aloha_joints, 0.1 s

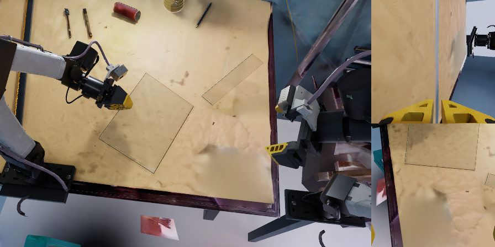R joints 56 44 61 -59 -14 -13, 87 -190 280, 18 74 -64, 97 -24 0, 93. L joints -16 99 41 -19 66 -10, 225 181 68, -15 -90 -41, -15 -39 91, 5. Camera -193 -21 820, 45 3 -89, 11 -99 2
[-0.274, 1.734, 0.717, -0.327, 1.149, -0.169, 0.05, 0.983, 0.776, 1.066, -1.023, -0.253, -0.220, 0.99]

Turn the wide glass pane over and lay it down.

[-0.292, 1.778, 0.715, -0.329, 1.145, -0.150, 0.14, 0.983, 0.776, 1.066, -1.023, -0.253, -0.220, 1.00]
